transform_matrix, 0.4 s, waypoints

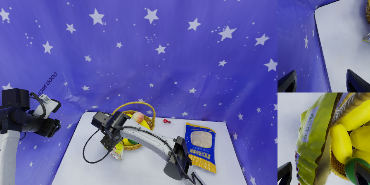R 278 105 151, 26 11 -96, 69 -72 11, 86. L 273 358 320, 51 1 -86, -33 -92 -21, 68. Camera -71 3 842, 70 -3 -71, -4 -100 0
right matrix: 0.675 0.688 0.265 0.278 0.689 -0.717 0.105 0.105 0.262 0.112 -0.959 0.151; gripper: 0.086
left matrix: 0.796 -0.329 0.508 0.273 -0.388 -0.922 0.012 0.358 0.464 -0.206 -0.861 0.320; gripper: 0.068

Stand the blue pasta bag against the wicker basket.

right matrix: 0.669 0.669 0.324 0.272 0.659 -0.735 0.157 0.083 0.343 0.109 -0.933 0.239; gripper: 0.093
left matrix: 0.796 -0.330 0.508 0.273 -0.389 -0.921 0.011 0.358 0.464 -0.206 -0.861 0.320; gripper: 0.069
